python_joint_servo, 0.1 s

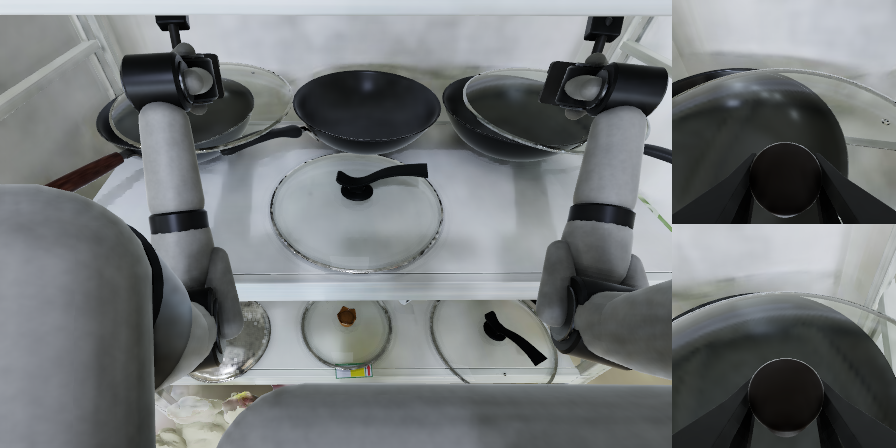R joints -20 4 21 -110 4 60 -2, 690 -360 -243, 91 -23 -34, -25 -97 -1, 36. L joints -17 4 16 -121 6 67 -1, 670 309 -225, 93 16 -34, 17 -99 0, 36. Torso joints 479. Base. Camera 63 60 21, 70 0 -72, 0 -100 0
right.servo_j([-0.351, 0.070, 0.360, -1.921, 0.075, 1.043, -0.029])
right.gripper.move(0.036)
left.servo_j([-0.299, 0.067, 0.282, -2.108, 0.108, 1.174, -0.013])
left.gripper.move(0.036)
torso.move(0.479)
base.move(0.000, 0.000, 0.000)

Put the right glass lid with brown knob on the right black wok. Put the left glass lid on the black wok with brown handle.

right.gripper.move(0.000)
left.gripper.move(0.000)
base.move(0.007, 0.000, 0.000)
